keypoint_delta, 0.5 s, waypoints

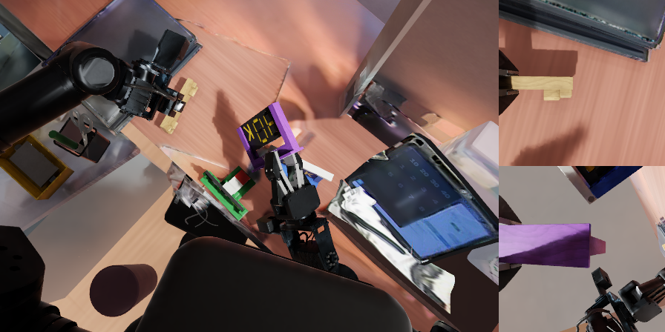R 61 673 159, -31 -29 90, -76 -49 -42, 34. L -176 806 316, 12 97 23, 89 0 -45, 13. Camera 853, 0 98 20, 100 0 0

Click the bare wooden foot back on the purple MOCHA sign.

R500500500474484486525517514 L512454475534476539561477533
